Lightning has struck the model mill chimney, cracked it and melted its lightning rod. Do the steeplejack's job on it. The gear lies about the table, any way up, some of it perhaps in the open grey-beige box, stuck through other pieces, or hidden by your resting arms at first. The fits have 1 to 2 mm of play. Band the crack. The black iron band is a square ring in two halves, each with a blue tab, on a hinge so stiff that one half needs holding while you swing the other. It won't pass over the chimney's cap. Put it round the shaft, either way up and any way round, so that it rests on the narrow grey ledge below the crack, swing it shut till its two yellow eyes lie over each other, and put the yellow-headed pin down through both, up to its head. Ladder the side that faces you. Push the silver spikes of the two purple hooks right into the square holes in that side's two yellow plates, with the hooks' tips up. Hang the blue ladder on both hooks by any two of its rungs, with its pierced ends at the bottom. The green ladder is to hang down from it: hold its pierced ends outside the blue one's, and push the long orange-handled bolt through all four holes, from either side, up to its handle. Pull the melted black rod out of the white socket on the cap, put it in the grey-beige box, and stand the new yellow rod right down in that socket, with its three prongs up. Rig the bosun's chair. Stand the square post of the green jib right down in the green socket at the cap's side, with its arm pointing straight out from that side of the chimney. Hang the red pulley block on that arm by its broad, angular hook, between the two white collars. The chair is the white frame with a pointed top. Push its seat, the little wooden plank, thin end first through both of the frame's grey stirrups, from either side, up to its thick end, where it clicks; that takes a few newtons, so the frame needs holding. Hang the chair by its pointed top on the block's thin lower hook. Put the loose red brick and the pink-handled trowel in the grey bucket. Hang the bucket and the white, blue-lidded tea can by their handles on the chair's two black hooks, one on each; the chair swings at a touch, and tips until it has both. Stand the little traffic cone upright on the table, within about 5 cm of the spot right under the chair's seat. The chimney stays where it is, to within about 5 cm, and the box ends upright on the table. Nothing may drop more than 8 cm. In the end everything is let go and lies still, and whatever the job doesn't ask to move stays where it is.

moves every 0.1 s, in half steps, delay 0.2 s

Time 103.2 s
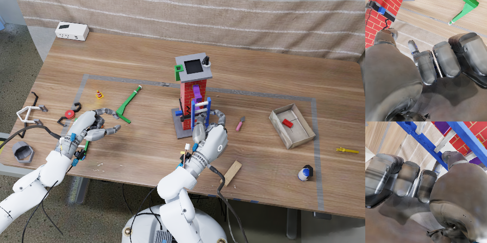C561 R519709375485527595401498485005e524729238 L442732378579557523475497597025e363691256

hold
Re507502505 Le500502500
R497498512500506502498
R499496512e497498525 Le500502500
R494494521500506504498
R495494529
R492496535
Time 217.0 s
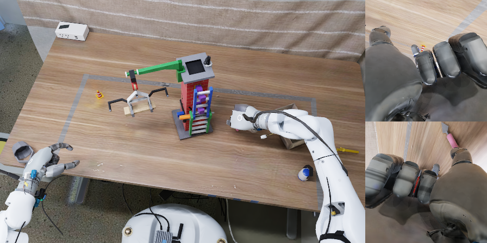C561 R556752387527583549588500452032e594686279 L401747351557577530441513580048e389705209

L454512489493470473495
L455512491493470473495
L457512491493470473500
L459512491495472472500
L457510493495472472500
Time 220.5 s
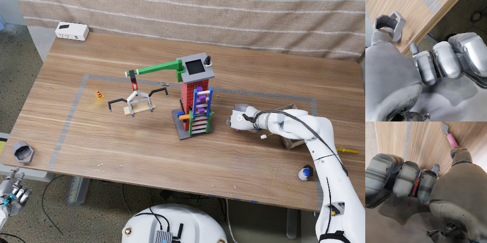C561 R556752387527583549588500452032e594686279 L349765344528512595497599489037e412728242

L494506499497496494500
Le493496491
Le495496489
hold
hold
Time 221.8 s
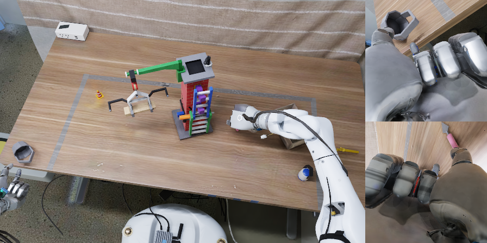C561 R556752387527583549588500452032e594686279 L345765346520508598515598489037e401723235

hold
hold
hold
L506500517494502503492
L510502531491502505492
L516504532489506505500
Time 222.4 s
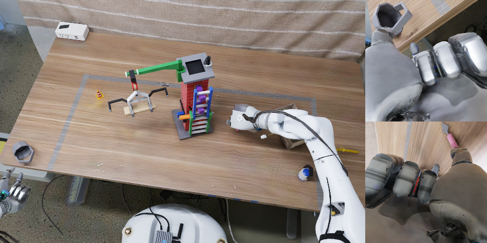C561 R556752387527583549588500452032e594686279 L346766345520510597515598487034e397721231

L514510516490506503500e448464486
L507512511494502503500
L505510511
L504504516e470478500
L500500516498502502500e459468497
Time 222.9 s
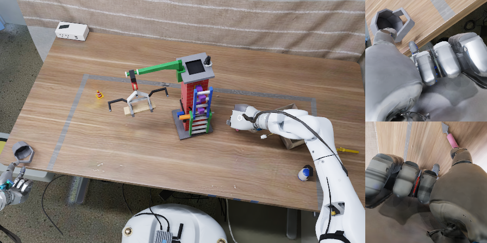C561 R556752387527583549588500452032e594686279 L348767351521516596512598481029e386714229

L503506506
L505508505
L503504512e472476501
L501500512e464466498
L500504502498500500472
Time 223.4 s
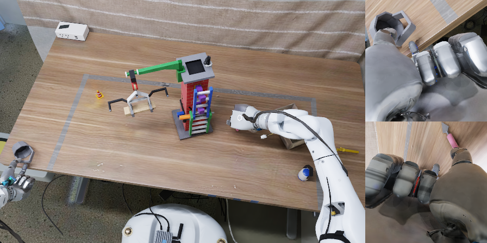C561 R556752387527583549588500452032e594686279 L348767356521516596511598481029e381710230

L502508496498500500472
L500502498498500500493
L500500500500500500493
L500498500500500500493
L500500500
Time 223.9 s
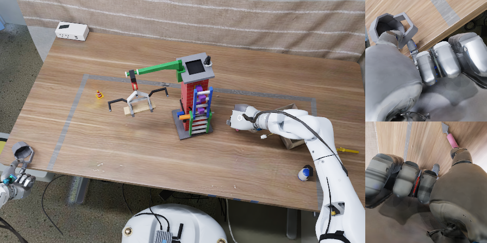C561 R556752387527583549588500452032e594686279 L348767356521517596511597480010e377706229

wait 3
L500478500
L500456500
L502454504508504513493e477464475
L508466501513508525493e481462462
L529490490512514531493
L541498491514516531493
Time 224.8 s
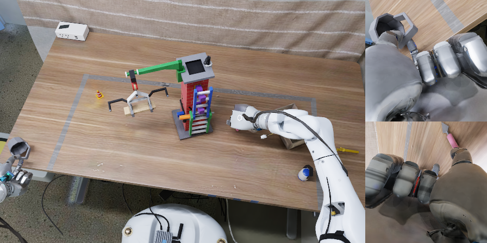C561 R556752387527583549588500452032e594686279 L348759357522514597502599485010e375703226

L552498494514518529493
L556496493513520527493e508488467
L560494495513522527493e504484469
L562498493511524527493
L568496494511526525493
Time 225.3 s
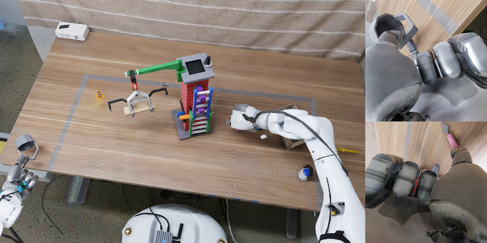C561 R556752387527583549588500452032e594686279 L358756356534510594472596500010e377700217

L568496492509528525493
L568496492509528525493
L568494494509528523493
L568494494507528523493
L568492494507530523493
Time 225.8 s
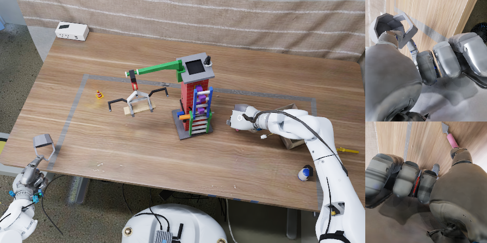C561 R556752387527583549588500452032e594686279 L373754355551511585453587517010e377697213

L568492494507530523493
L566494494507530523493
L564494496507530523493
L562494497507532523493
L562492495507532521493
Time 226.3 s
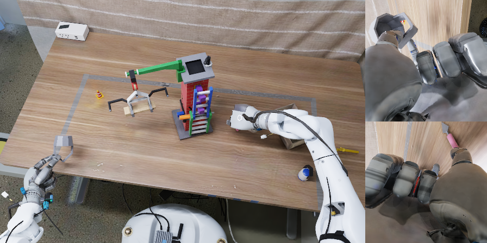C561 R556752387527583549588500452032e594686279 L389751354568519571442573536010e374693213

L560494495507530521493
L560494495507530523493
L560494495507532523493
L560494495509532523493
L558494495509530523493
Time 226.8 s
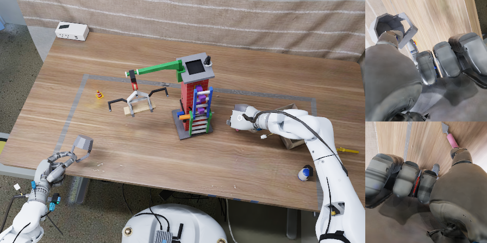C561 R556752387527583549588500452032e594686279 L404749354580531552441557557010e368688218

L556496495507530523493
L558492495509530523493
L558490497511532523493
L556494495509532521493
L552494498509530523493
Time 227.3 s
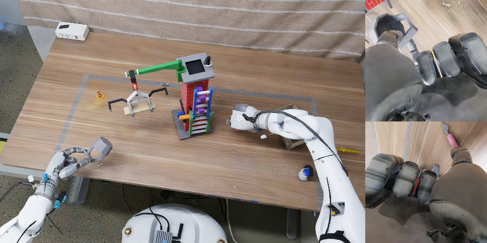C561 R556752387527583549588500452032e594686279 L418747353583545532449539577010e363684225

L552492498511530523493
L552492498511530523493e490492533
L550492498511530523493e490492535
L546492500511530523493
L546492500513530525493
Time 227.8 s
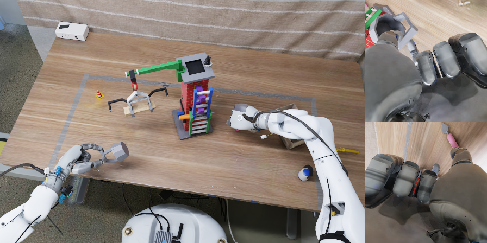C561 R556752387527583549588500452032e594686279 L433745352578561513468521592010e359680235

L544492499513528525493
L544494499513528523493
L540494499513530523493
L540494499513530525493e500502530
L538494499513528525493e503510524
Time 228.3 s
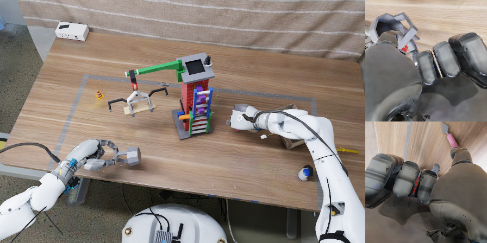C561 R556752387527583549588500452032e594686279 L444743351565576502490505599010e357676246

L539490503515526522493
L541490503515528522493
L542494499515528524493e503504538
L548494498517528522493e506516534
L555488501518528518493
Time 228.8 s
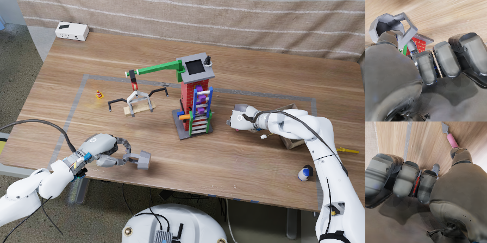C561 R556752387527583549588500452032e594686279 L453743350548587498514495599010e357675255

L561488501521528520493
L566492498522528517493e514538537
L572492493522528517493e523572521
L578486497522528513493
L578484499524528513493
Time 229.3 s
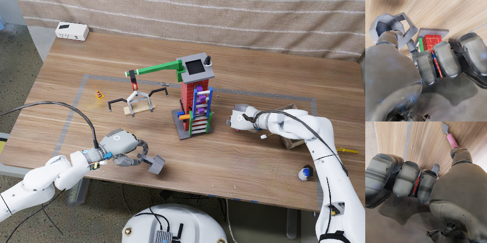C561 R556752387527583549588500452032e594686279 L467742349531595504540483590010e359679265

L576490497524526515493
L576490493524524517493e539558538
L578490493526524517493
L576492493526522517493
L573494489526522519493
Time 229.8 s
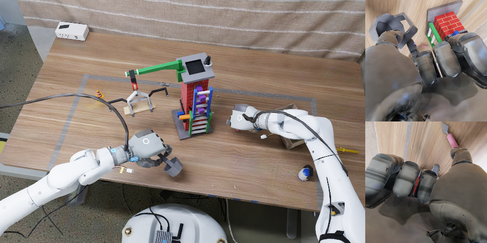C561 R556752387527583549588500452032e594686279 L486741348517596522564473572010e369695274

L571496487526520519493
L571498487526518519493
L567502486525518521493
L565502484525516523493
L559504487527514523493
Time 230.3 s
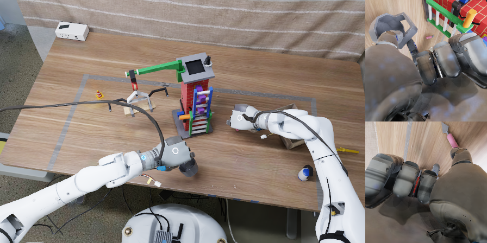C561 R556752387527583549588500452031e594686279 L501742346504591541579472555010e380705283

L558508483527512523493
L550512482527510525493
L544514481525508523493
L529510486514506514493
L523510487512504515493
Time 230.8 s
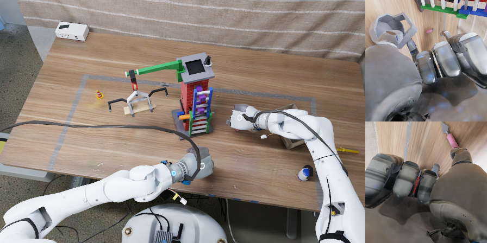C561 R556752387527583549588500452031e594686279 L513744344490577563589479540010e394712290

L516510496518500518493
L521512487516502514493
L515510490509502509493
L509510493509500511493
L508508497512500515493
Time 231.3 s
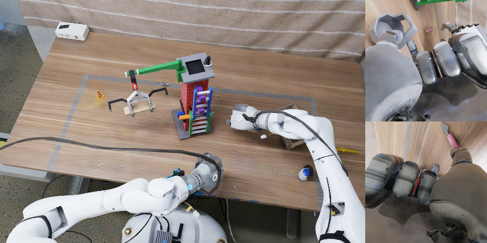C561 R556752387527583549588500452031e594686279 L518746342482567572592486536010e404715292

L513512490512502515493
L511510493514500512493
L507508493509500507493
L503504496
hold
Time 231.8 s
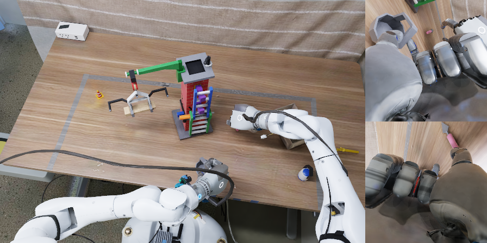C561 R556752387527583549588500452031e594686279 L520748340475556579593492535010e409717293

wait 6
L500516502498500498493
L500530502496500498493
L496530498
L498524498496500498493
L500522498
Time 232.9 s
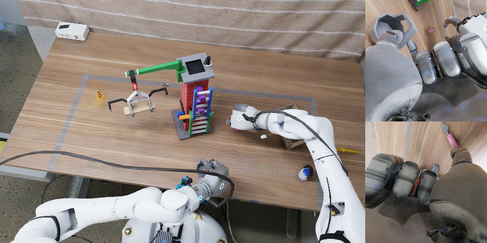C561 R556752387527583549588500452031e594686279 L521752341476557579593492535010e409717292

L498522500
L498518498
L498516498
L500516498
L500518498
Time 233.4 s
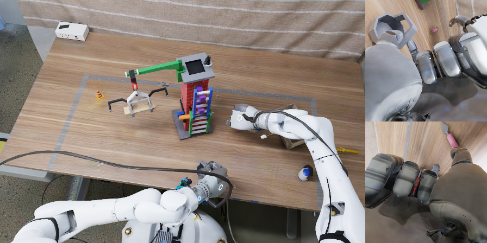C561 R556752387527583549588500452031e594686279 L521756341476558578593492535010e409718291

L500514496
L500508496
L500504498
L500504498
L500504498
